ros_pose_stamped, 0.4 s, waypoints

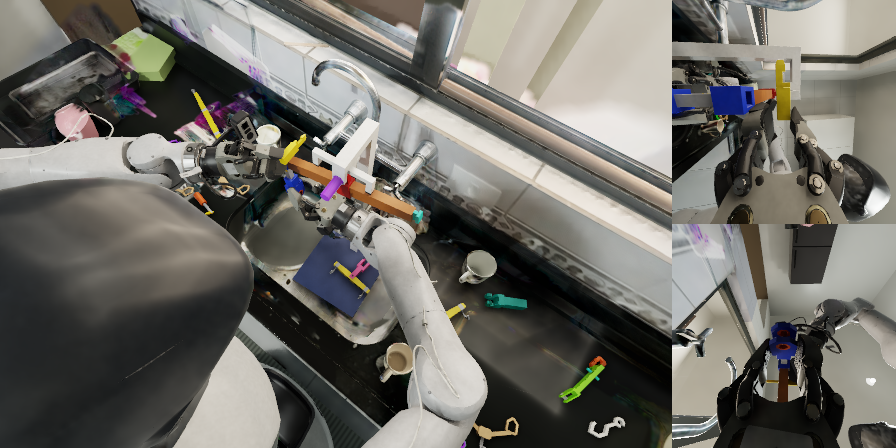R 446 177 221, -9 99 9, -100 -9 -1, 35. L 419 175 357, 59 -80 13, -3 15 99, 17. Camera 149 -174 931, 35 28 -89, 62 -78 0
right_pose: {position: {x: 0.4462, y: 0.1768, z: 0.2210}, orientation: {x: -0.500, y: 0.451, z: 0.545, w: 0.500}}
right_gripper: {position: 0.0347}
left_pose: {position: {x: 0.4186, y: 0.1746, z: 0.3574}, orientation: {x: 0.619, y: 0.225, z: 0.211, w: 0.723}}
left_gripper: {position: 0.0173}

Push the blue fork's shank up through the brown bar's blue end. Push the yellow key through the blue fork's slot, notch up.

right_pose: {position: {x: 0.4455, y: 0.1816, z: 0.2257}, orientation: {x: -0.491, y: 0.442, z: 0.552, w: 0.509}}
right_gripper: {position: 0.0241}
left_pose: {position: {x: 0.4193, y: 0.1752, z: 0.3590}, orientation: {x: 0.616, y: 0.225, z: 0.212, w: 0.724}}
left_gripper: {position: 0.0000}
